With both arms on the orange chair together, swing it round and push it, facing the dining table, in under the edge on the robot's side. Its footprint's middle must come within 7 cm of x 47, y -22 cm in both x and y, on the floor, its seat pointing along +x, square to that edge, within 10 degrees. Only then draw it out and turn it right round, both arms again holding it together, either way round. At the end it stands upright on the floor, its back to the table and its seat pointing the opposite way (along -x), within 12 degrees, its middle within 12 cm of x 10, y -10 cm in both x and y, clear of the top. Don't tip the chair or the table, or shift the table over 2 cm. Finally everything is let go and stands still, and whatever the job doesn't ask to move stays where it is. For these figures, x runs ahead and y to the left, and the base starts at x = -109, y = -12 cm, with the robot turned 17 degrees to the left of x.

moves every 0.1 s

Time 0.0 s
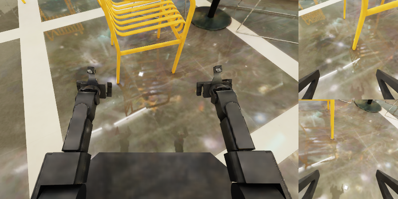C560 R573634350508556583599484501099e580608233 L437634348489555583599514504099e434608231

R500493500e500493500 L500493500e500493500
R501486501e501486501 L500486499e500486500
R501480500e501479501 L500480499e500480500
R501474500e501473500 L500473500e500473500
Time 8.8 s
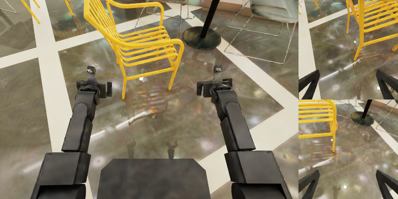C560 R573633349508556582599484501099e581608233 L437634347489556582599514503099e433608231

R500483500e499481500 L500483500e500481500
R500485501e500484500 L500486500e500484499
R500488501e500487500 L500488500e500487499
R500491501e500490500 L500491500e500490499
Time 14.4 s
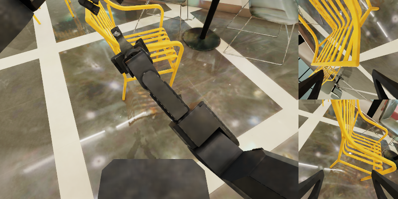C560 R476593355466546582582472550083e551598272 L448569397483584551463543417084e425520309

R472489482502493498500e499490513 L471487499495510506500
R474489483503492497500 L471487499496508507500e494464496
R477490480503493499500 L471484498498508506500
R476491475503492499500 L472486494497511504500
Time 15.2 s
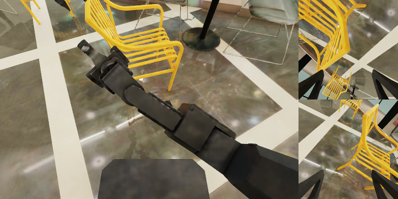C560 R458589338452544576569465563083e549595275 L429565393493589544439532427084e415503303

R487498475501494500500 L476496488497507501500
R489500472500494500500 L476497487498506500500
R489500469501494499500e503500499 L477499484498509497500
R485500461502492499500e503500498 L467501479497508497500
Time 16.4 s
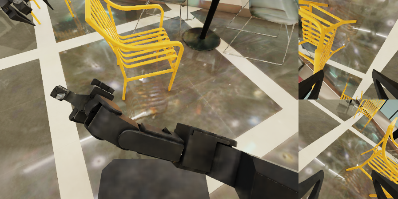C560 R448593306439543567553460575083e550599269 L402569374518593532425534443084e393501286

R498501477501496500500 L470505483498501497500
R499504474499496500500 L471507483497500497500
R501505472501496499500 L472510481496503496500
R500505467501495499500 L466513479496503496500
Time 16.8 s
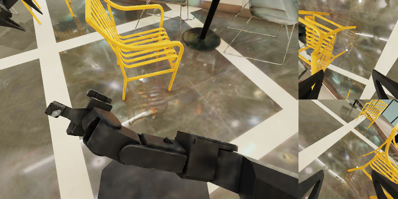C560 R447594297436541565549457576083e551601266 L395570368527592527423538448084e388502281

R499505474499496500500 L464514481497499498500
R500502481500497500500 L469512484497498498500
R501502483 L480509486497501497500
R501503482500498500500 L479509487497500498500
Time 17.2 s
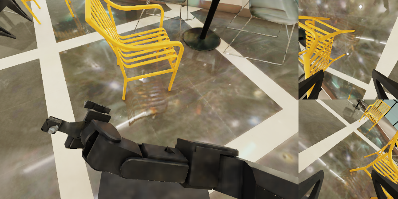C560 R446596288433542562545457578083e552603263 L386574362533592523424540450084e384505277

R501503484e503500497 L479509487497499498500
R502501488500498500500e504499500 L480508489
R501501490 L484507491498498499500
R502500492 L487506492
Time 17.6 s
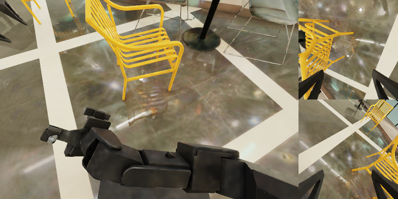C560 R447597285432542560544457579083e552603262 L382575359535591521424541449084e383506276

R501500492 L486507492499499499500
R501501490500498500500 L486506491
R502501491 L485506491498499499500
R502500494 L489504494
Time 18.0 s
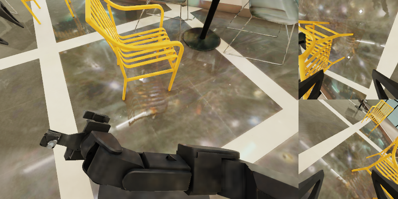C560 R447597282432542560543457579083e552603261 L379576357537591520424542450084e382507275

R501499495 L491504496
R501499496 L495504497
R501499497 L495504497
R501499497 L495503497
R501499497 L495503497
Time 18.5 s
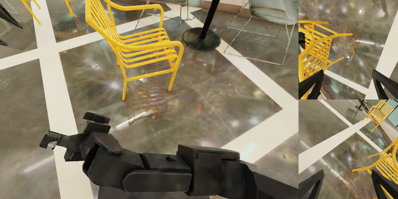C560 R447597282432542560543457579083e553604261 L379577357537591520424542450084e382507275

R501499497 L496502498
L497501498
L498501498
hold
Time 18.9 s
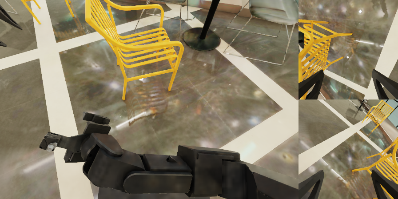C560 R447597281431542559543457580083e553604260 L377577356537591520424541449084e382508275

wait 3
B504502498
B508505496
B513508494
B516510493
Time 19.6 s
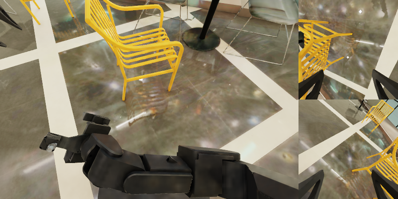C560 R447597281431542559543457580083e553604260 L377577356537591520425541449084e382508275

B518511492
B518511492
B518511492
B518512492
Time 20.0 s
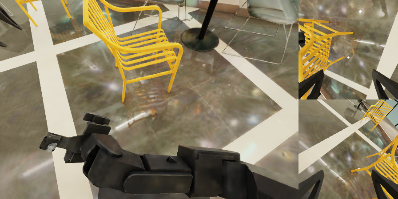C560 R447597281431542559543457580083e553604260 L377577356537591520425541449084e382508275

B518512492
B518512492
B518512492
B518511492
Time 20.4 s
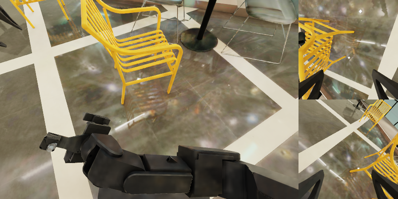C560 R447597281431542559543457580083e553604260 L377577356537591520425541449084e382508275

B518511492
B518511492
B518511492
B518512492
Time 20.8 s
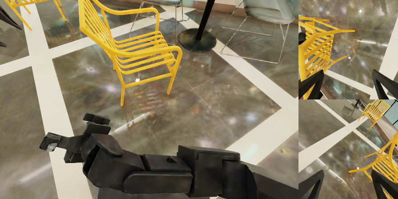C560 R447597281431542559543457580083e553604260 L377577356537591520425541449084e382508275

B517512492
B517512492
B517512492
B518511492
